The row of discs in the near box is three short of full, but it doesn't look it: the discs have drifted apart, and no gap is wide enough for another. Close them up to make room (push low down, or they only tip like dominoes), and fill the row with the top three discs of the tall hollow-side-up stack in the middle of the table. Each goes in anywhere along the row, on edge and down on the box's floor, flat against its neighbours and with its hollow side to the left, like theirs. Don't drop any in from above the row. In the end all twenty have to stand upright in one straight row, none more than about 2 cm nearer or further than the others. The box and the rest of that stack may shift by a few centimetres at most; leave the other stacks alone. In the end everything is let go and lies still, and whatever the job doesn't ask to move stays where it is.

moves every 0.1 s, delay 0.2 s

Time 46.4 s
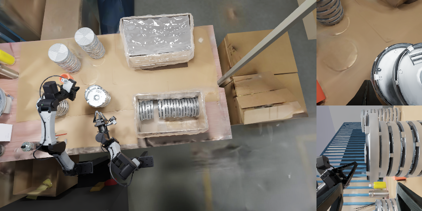C579 R404779292470500596499600500065 L372767331538572558584499446000

R501506507499503499500 L504496499
R501506507499503499500 L504496499
R501507507499504498500 L504496499
R501508507498504498500 L504496499
R501507507498504498500 L504496499
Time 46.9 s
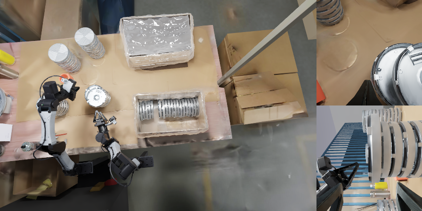C579 R404778293471499596498600500065 L372767331538572558584499447000

R500506506499503498500 L504496499
R500507506499503498500 L504496499
R501507506498503498500 L504496499
R501507506498503498500 L504496499
R501507506499503498500 L504496499
R501507506499503498500 L504496499
R501507506499504498500 L503496499
R501508506498504497500 L502495499
R501508506498503497500 L500495499
R500508506498503497500 L500495499
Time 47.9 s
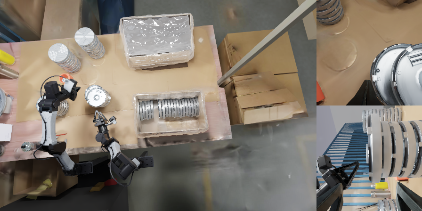C579 R404778293471499596498600501065 L373767331537572558585499447000

R500508506498503497500 L500495499
R501507506499503498500 L500495499
R501507506499503498500 L500495499
R501508506498503497500 L500495499
R501508506498504497500 L500495499
R501508506498504498500 L501495499
R501507506499503498500 L501495499
R501507506499503498500 L500495499
R501508506498503497500 L501495499
R501508506498503497500 L500495499
R501508506498503497500 L500495499
R501508506498504497500 L500495499
R501508506498504497500 L501495499
R501507506499504498500 L501495499
R501507506499503498500 L501495499
R500507512499503498500 L500495499
R499507517498503497500 L500495499
R498505524499503497500 L501495499
R496505527499503498500 L500495499
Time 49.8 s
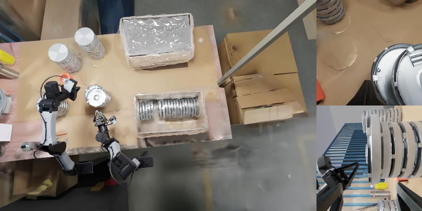C579 R404778294471499596498600500065 L373767331536572559585499448000

R495508525498502497493 L500495499
R495510521498502497493 L501495499
R496509516498501497494 L501495499
R497510513498501497500 L500495499
R498510510498502497485 L501495499
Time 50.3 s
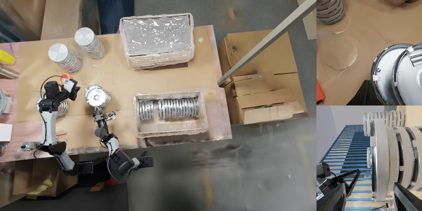C579 R403777301473498596497600501058 L373767331536572559585499448000

R498510508498502497486 L501495499
R499511507497502497493 L500495499
R499508507498502497500 L500495499
R499508507498502497500 L500495499
R500507507499503498500 L501495499
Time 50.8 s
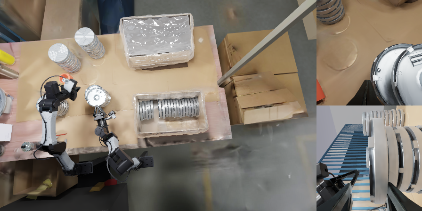C579 R403778302472499596498600500043 L373767331536572559585499448000

R500507506498503498460 L500495499
R500508506498503498460 L500495499
R500507507499503498480 L500495499
R500506506499503498479 L501495499
R500507506499503498478 L500495499
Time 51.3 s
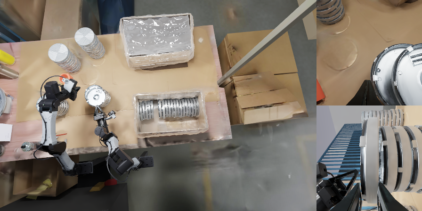C579 R403778302471499596498600500022 L373767331536572559585499448000

R500507506499503498490 L501495499
R500507506499503498490 L500495499
R500507506499503498490 L500495499
R500507506499503498490 L501495499
R500506505499502498490 L501495499
R501506504499502498490 L500495499
R502506502499502498490 L500495499
R502506502498502498490 L500495499
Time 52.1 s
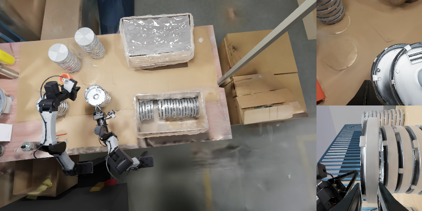C579 R402778303472499596498600500022 L373767331536572559585499448000

R502506502498502498490 L501495499
R502505502499502498490 L500495499
R502505502 L500495499
R502506502499501498490 L501495499
R502506502499501498490 L500495499
R502506501499501498490 L500495499
R502506501499501498490 L500495499
R502508501498501498514 L501495499
R502510501499501498508 L501495499
R502509501499501498507 L501495499
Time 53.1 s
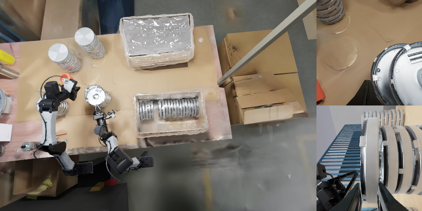C579 R402778304472499596498600500023 L373767331536572559585499448000

R503506501 L501495499
R503504501 L500495499
R503504501 L500495499
R503504500499501498469 L501495499
R503504500499501498469 L500495499
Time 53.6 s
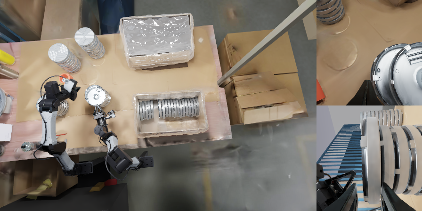C579 R402780304472500596498600500031 L373767331536572559585499448000

R503504500499501498479 L501495499
R503504500499501498479 L501495499
R503504501499501498479 L501495499
R503504500 L501495499
R503504500 L501495499
R503504500 L501495499
R503504500 L500495499
R503504500 L500495499
R503504500 L501495499
R503504500 L501495499
R503504500 L501495499
R503503500 L500495499
R503503500 L500495499
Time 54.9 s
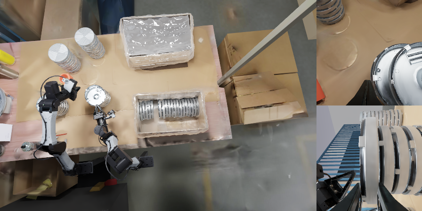C579 R402780304472500596499600500022 L373767331536572559585499448000

R503503500 L500495499
R503502500 L500495499
R503503500 L501495499
R503503500 L500495499
R503503500 L500495499
R503496499 L501495499
R503489498 L501495499
R508472495499501497490 L500495499
R511457494500501495490 L500495499
R525440491498501487490 L500495499
R535427490498501480490 L501495499
R547420487498499476490 L501495499
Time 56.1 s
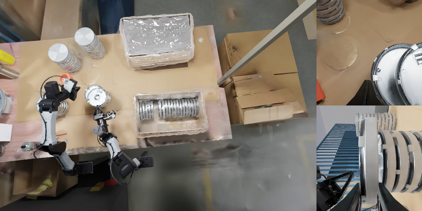C579 R405776302473511596509599491022 L373767331536572559585499448000

R550417487500496476490 L501495499
R552419484500492477490 L500495499
R553422482499489478490 L500495499
R552427480498487478490 L500495499
R550431481498485477490 L500495499
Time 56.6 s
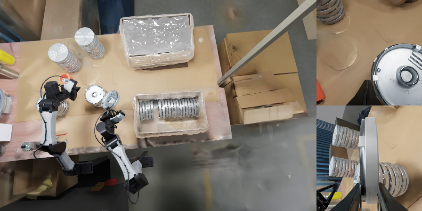C579 R431761295486543589549581469022 L373767331536572559585499448000

R546437482498482476490 L500495499
R543443483499481475490 L500495499
R537453486499478473490 L500496499
R533464489498477471490 L500496499
R528473490498474469490 L500496499
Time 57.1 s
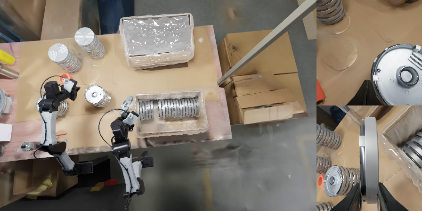C579 R458744285497564577576551461022 L373767331536572559585499448000

R526477491499473468490 L500496499
R524482492499472467490 L501496499
R523485492499471467490 L500496499
R523490493498472466490 L500496499
R524493493498473466490 L500497499
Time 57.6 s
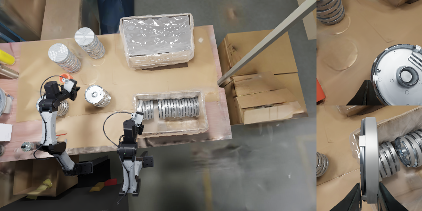C579 R474742278506575566597512478022 L373767331536572559585499448000

R526505497498479464490 L500497498
R529519497497487462490 L501498498
R523521505498493470490 L501498498
R516517513498497478490 L500498498
R507509520501499487490 L500498498
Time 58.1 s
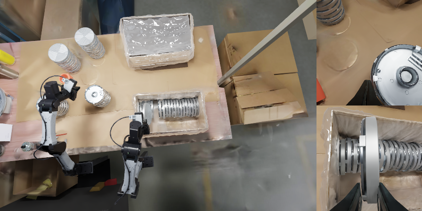C579 R485749276521576562595470504022 L373767331536572559585500448000

R502507523502500492490 L500498498
R500505520502500495490 L501498498
R498502516503500497490 L500498498
R497497511504500498490 L500498498
R496494509505500499490 L501498498
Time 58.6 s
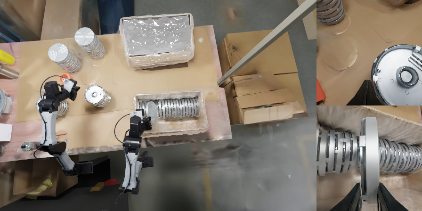C579 R489756281532575558589456507022 L373767331536572559585500448000

R496493508505499499490 L501498498
R496493508505499500490 L500498498
R495493508505499500490 L501498498
R495493508505499500490 L501498498
R495493508505499500490 L500498498
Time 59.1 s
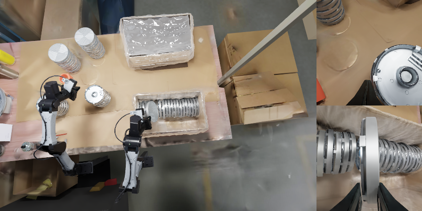C579 R490757281533574558589454507022 L373767331536572559585500448000

R495493508505499500490 L500498498
R495493508505499500490 L501498498
R495493508505500500490 L500498498
R496495505503500500490 L501498498
R498497503 L501498498
R500497503 L500498498
R499497503 L500498498
R499496502 L500498498
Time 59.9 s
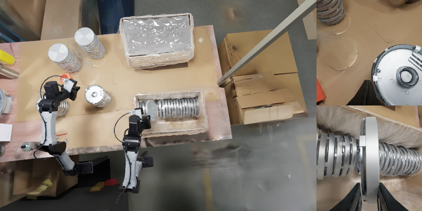C579 R489756283533573560588454508022 L373767331536572559585500448000

R499496502 L500498498
R499496502 L500498498
R499496502 L501498498
R499496502 L500498499
R499496502 L500500499
R500497502
R500497502
R500497501
R500498501
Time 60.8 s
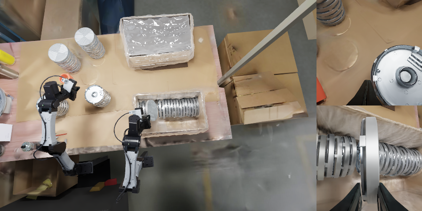C579 R488756283533573560588454507022 L373766331536572560585500448000

R500497501
R499501503
R499505504
R498513507
R498521507
R497524506497501500490
R498524506497501500490
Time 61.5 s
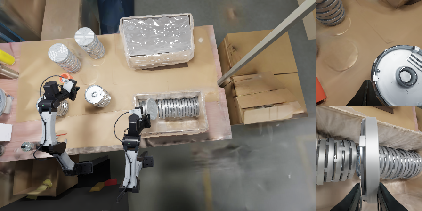C579 R488757285533571562588454505022 L373766331536572560585500448000

R499519505
R500515503
R500509501
R500506500
R500505499
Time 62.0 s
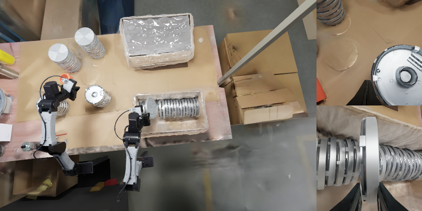C579 R487763288534572561588454506022 L373766331536572559585500448000

R500505499
R500505499
R499504499
R499504499
R500504499
R500504499
